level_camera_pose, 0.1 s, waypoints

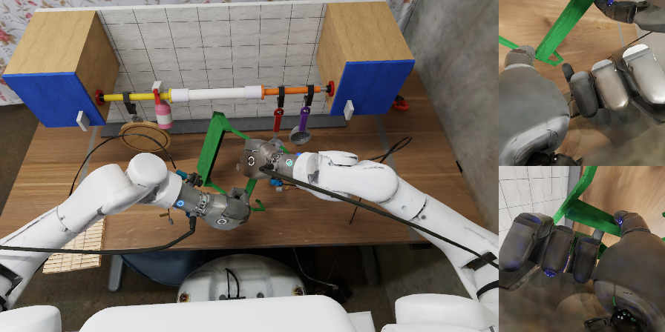R 24 713 429, 14 83 53, 87 15 -46, 17, tips -42 -152 238, -40 -177 238, -19 -147 138, 2 -149 134, 22 -156 126. L -31 758 358, 34 53 78, 89 10 -45, 42, tips -75 142 227, -75 196 228, -35 155 128, -17 158 123, 1 165 116. Camera 903, 0 85 52, 100 0 0
R506678357514583553587515454017t500500500i500500500m500500500r500500500l500500500 L492690339534553578589510455042t500500500i500500500m500500500r500500500l500500500

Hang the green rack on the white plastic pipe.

R506679357514583554587515454000i500501500 L493690340534553578588510454043
